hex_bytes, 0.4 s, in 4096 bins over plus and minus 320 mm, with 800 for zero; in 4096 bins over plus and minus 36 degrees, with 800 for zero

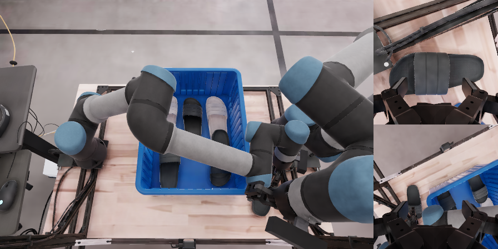R 192 558 45, -11 99 1, -89 -10 44, 85. L 363 944 195, 1 95 -31, -38 -28 -88, 85. Camera 1049, 0 91 41, 100 0 0

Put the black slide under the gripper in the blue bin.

8008008008008008000007D57D98477EE80A861001
